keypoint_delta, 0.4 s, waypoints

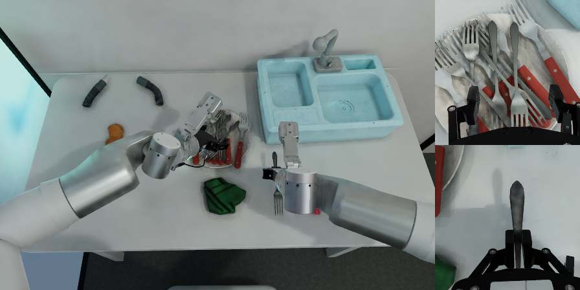R 159 779 320, 1 85 53, 100 0 -2, 8. L -13 745 410, 42 70 59, 82 0 -58, 68. Camera 851, 0 89 45, 100 0 0

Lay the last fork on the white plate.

R500500500508499500492499500 L393505383537415535532415544
